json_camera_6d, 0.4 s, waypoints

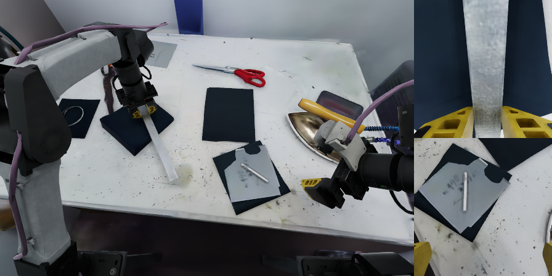R 235 57 423, -43 3 90, 61 -73 32, 94. L -195 -80 623, -1 53 85, 89 -38 25, 23. Camera 555, -2 -48 -88
{"right": {"position": [0.235, 0.057, 0.423], "rotation": [-0.665, -0.686, -0.295, 0.610, -0.727, 0.316], "gripper": 0.094}, "left": {"position": [-0.195, -0.080, 0.623], "rotation": [-0.457, -0.755, 0.470, 0.889, -0.382, 0.252], "gripper": 0.023}}

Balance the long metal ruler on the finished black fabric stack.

{"right": {"position": [0.235, 0.058, 0.423], "rotation": [-0.668, -0.688, -0.284, 0.615, -0.725, 0.310], "gripper": 0.094}, "left": {"position": [-0.197, -0.071, 0.641], "rotation": [-0.436, -0.766, 0.473, 0.899, -0.351, 0.260], "gripper": 0.037}}
